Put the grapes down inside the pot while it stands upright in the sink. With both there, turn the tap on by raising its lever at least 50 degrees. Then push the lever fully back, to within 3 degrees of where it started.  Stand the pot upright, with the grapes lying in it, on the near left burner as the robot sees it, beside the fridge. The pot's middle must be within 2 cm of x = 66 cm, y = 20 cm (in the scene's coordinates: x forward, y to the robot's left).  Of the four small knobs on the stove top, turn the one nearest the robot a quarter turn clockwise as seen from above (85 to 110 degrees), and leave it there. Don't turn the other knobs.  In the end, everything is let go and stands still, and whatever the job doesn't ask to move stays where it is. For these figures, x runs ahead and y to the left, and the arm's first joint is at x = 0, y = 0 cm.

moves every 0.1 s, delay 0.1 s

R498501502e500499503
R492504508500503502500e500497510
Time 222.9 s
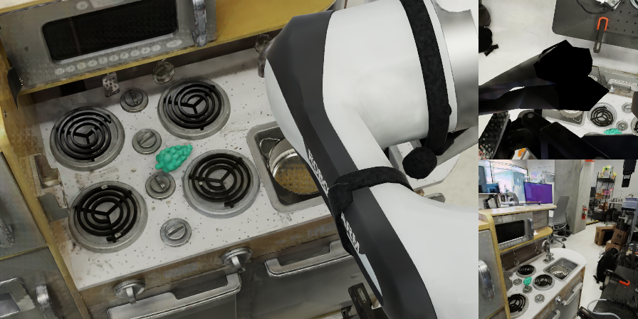C559 R543671361519598505413519455084e539594238

R483509517500506505500e500494522
R471515530500511509500e499491537
R460521544500515512500e497489554
R452528555499520514500e494488570
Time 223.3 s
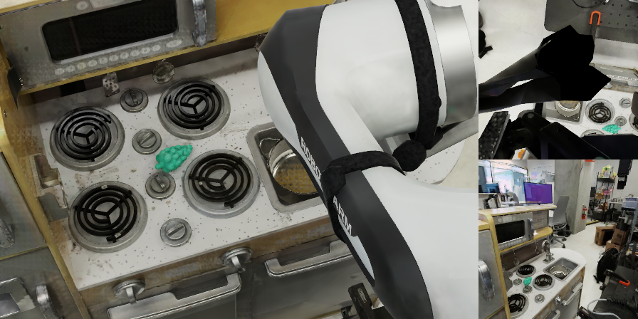C559 R538674364514599504410514460084e538593242

R446536565498525514500e489491584
R441544571496529514500e482496594
R437553576495532512500e473503602
R435563579495535511500e464513606
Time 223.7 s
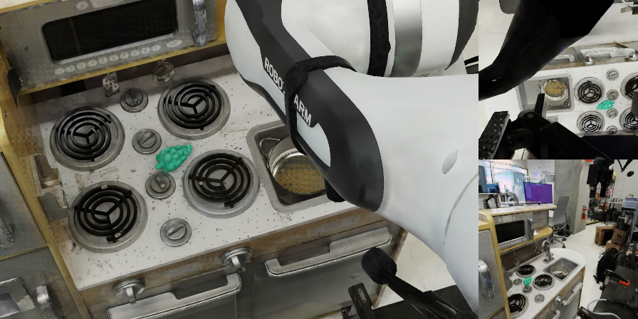C559 R522685379499600501401499483084e536590262

R433573580495538509500e456523606
R432582578495540506500e448534603
R434589574495541503500e440546596
R438594570496541500500e433556587
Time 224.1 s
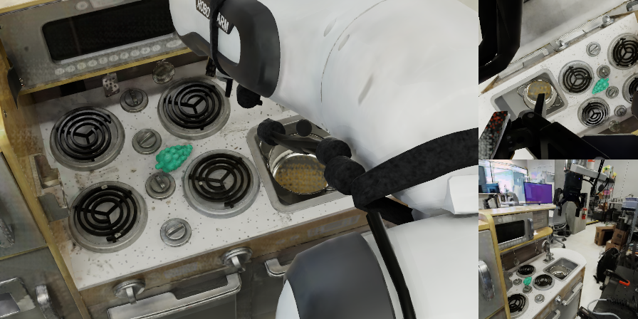C559 R502707398488599497403489521084e525596289

R443597565498540498500e431565577
R449598560500538497500e430571565
R454597553502536495500e432576553
R460593546503534494500e436578541
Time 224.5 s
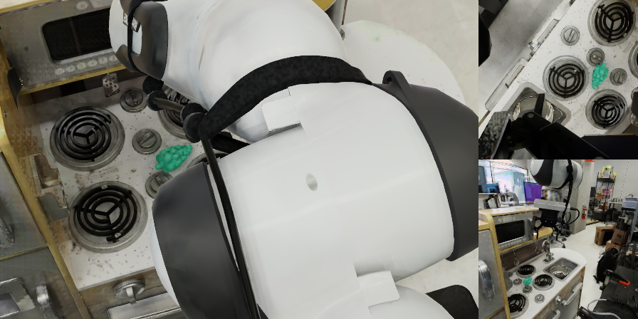C559 R485736412487599498419490558084e507611311

R464587539505531494500e441577530
R469578533506527494500e448573521
R475568528507523495500e456567513
R480555524507519496500e464558508
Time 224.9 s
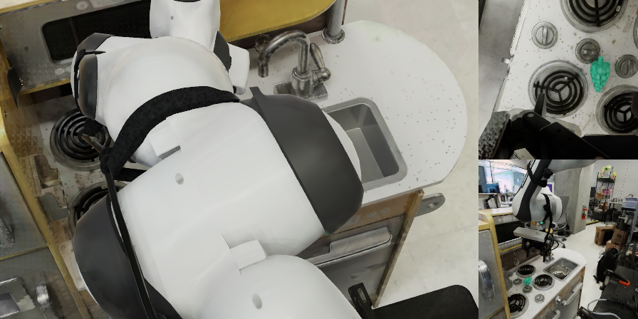C559 R474763419492600503440492579084e492631320

R485542520506514497500e473547504
R490526517505510497500e482534502
R494512515504506498500e489521501
R497503513503504499500
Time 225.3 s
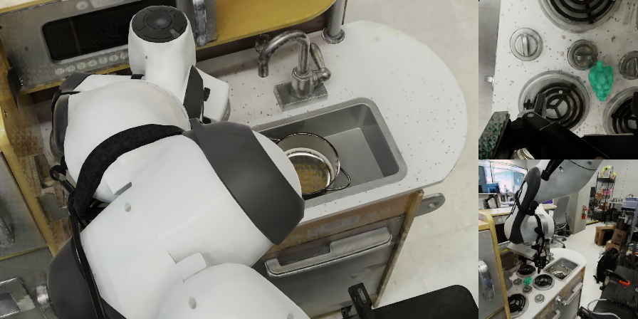C559 R470776422496600507450492586084e484644322

R498498511503503500500
R499497508502502500500
R499498506
R498499505
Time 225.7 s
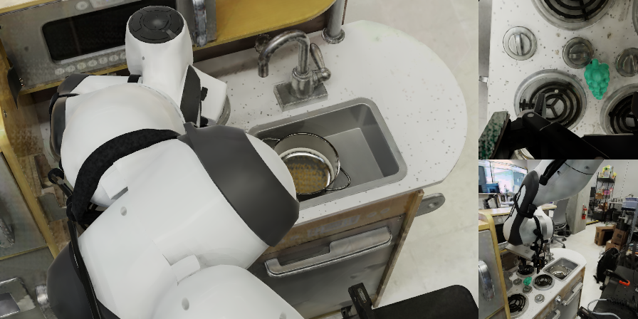C559 R469776424497600509452491587084e483645322

R498500504
R499501503
R500502501
hold
